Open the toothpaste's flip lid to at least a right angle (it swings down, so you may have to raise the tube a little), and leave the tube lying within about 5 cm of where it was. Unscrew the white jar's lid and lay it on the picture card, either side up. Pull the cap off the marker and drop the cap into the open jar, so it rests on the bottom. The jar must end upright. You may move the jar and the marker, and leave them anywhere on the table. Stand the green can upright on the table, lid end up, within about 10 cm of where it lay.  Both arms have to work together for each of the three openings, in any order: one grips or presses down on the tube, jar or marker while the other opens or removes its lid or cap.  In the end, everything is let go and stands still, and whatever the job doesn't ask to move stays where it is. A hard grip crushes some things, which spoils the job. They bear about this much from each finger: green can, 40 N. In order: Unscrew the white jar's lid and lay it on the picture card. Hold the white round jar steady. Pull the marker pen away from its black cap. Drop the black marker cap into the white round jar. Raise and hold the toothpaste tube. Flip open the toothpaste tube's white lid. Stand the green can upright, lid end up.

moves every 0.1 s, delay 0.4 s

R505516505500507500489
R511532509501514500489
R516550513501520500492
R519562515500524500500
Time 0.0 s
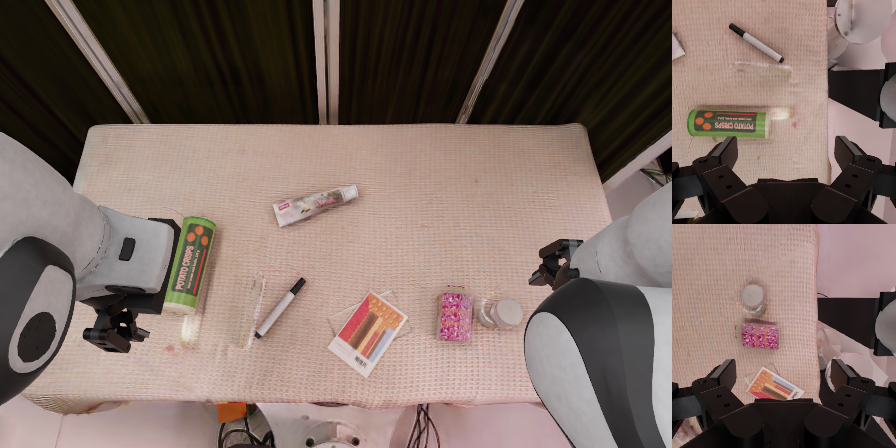C567 R559639278501600496494496400085e552551163 L434638283501600497492497400085e426551167

R520570517499527500500
R520573518499529500500
R520574520499529501500
R519575520499530501500
R518573520499528501500
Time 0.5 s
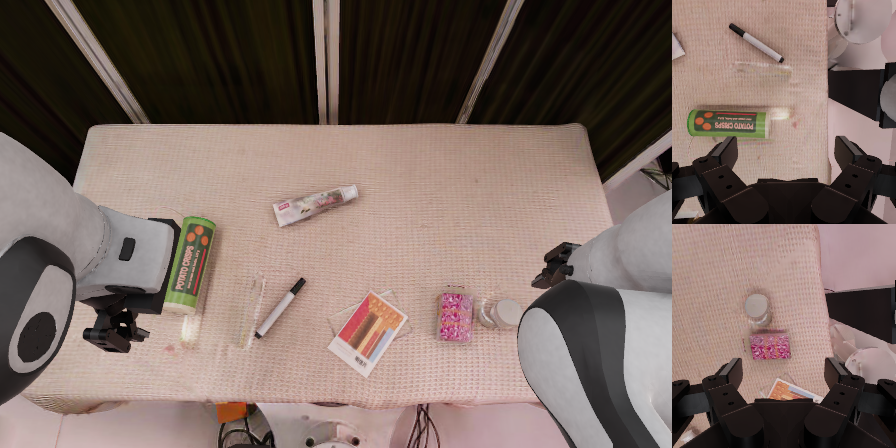C567 R564649281501600499477499403074e551548169 L434638283501600497492497400085e426551167

R516571519499527501500
R513564516499523501500
R511558515499520501500
R507547513499515500500
R505538512500512500500
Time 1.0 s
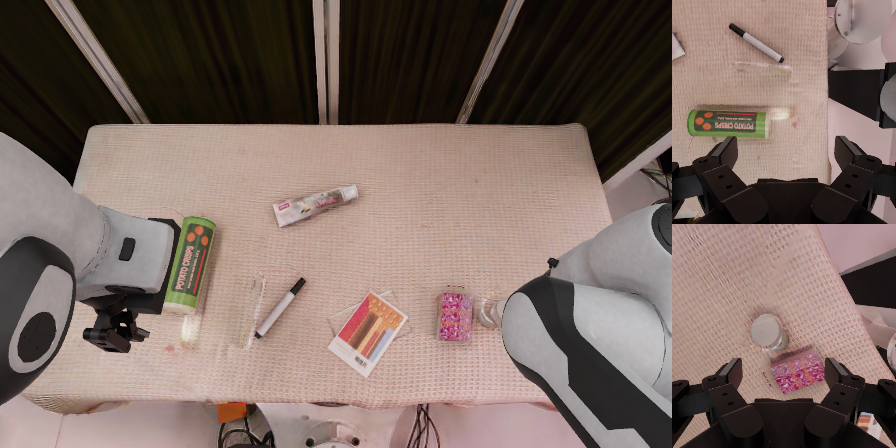C567 R572673287500600500445500417074e553543191 L434638283501600497492497400085e426551167

R502527510500508500500
R501520508500505500500
R500513506
R500508505
R500506504
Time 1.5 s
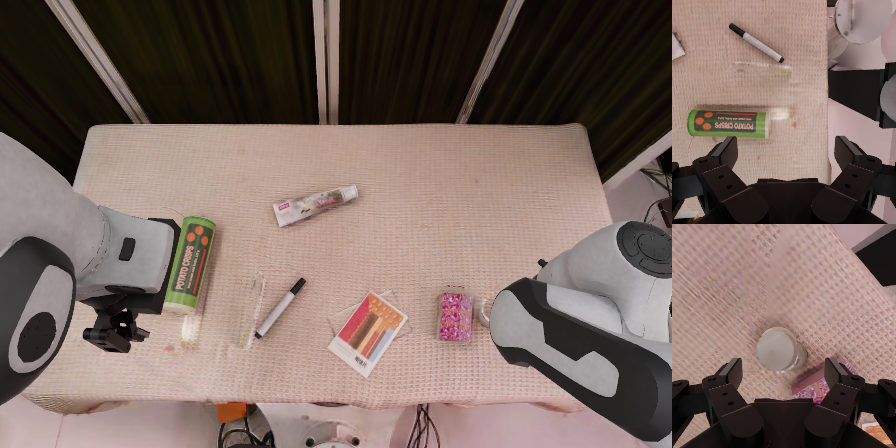C567 R576690290500600500429500429074e557544212 L434638283501600497492497400085e426551167

R500505504
R499505503
R499506503
R499506503
R499506503
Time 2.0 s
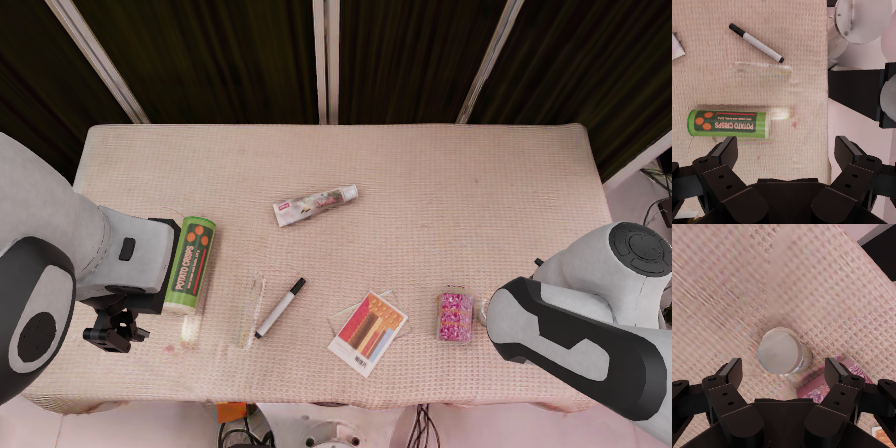C567 R576693291500600500428500431074e558545216 L434638283501600497492497400085e426551167

R499506503
R500506503
R500505502
R500504501
R500503501
R500502501
R500502501
R500502501
R500502501
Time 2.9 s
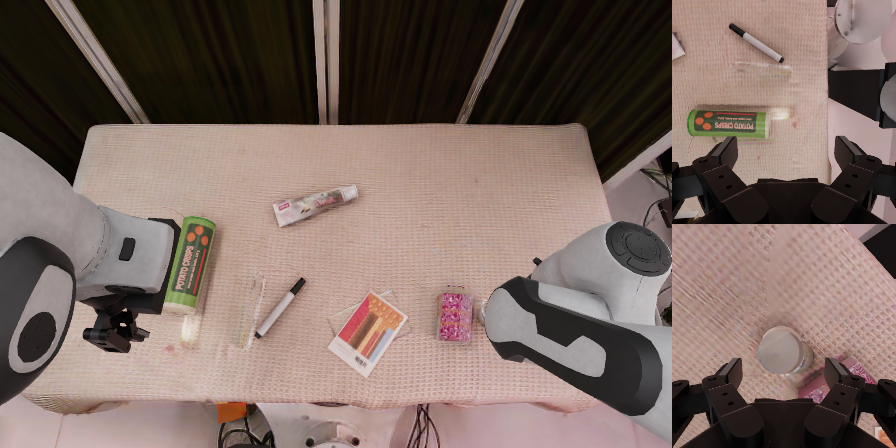C567 R576694291500600500427500431074e558546217 L434638283501600497492497400085e426551167

hold
hold
hold
hold
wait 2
R501507500 L515511507500500493493
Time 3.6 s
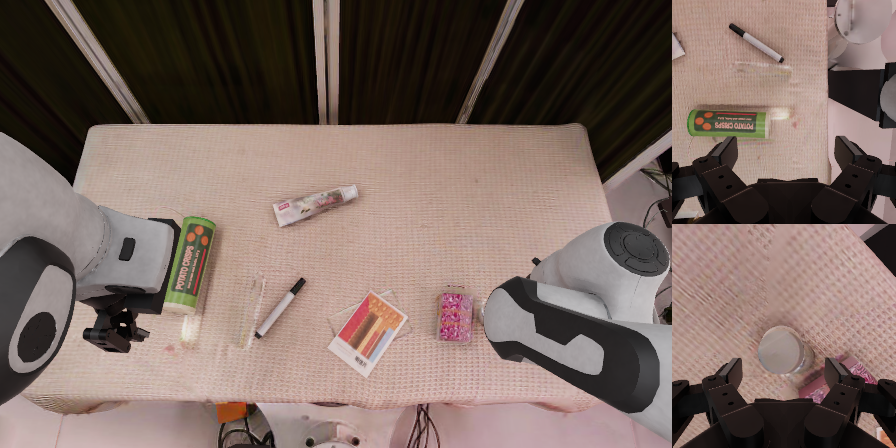C567 R576695292500600500427500432074e558546218 L434638283501600497492497400085e426551167

R501515500 L531522513500499487493
R501522500 L548534521500499479495
R501526500 L557545525499500475500
R501524500 L562551526498501473500
R502520501 L562554527498500472500
R502513502 L562554528498500473500
R502507502 L561553529498500473500
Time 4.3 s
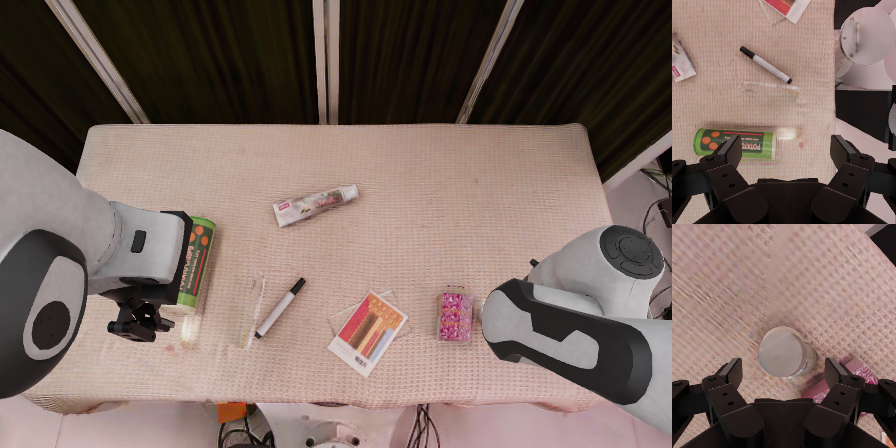C567 R576698292500600501427501432074e559547221 L442642287514599499494499400078e425549172

R502503501500499500460 L560552530498500474500
R502500501500499500460 L560551533499500474500
R501500500500499500460 L559551537500500475500
R501499500500499500460 L559553539500500475500
R500497500500499500460 L560554538500500475500
